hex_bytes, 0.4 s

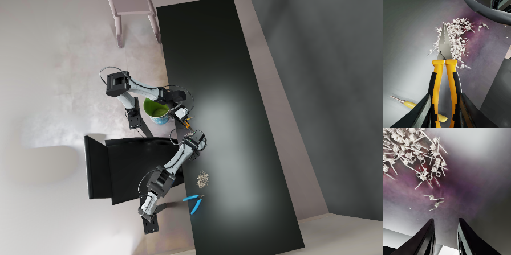R 5 1323 232, 1 100 0, 59 -1 -81, 27. L -40 1289 424, 47 71 -52, -72 -3 -70, 32. Camera 1360, 1 96 29, 100 -1 0

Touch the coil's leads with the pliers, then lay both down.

7F87FD809800800800BB880380080181180C805FFF
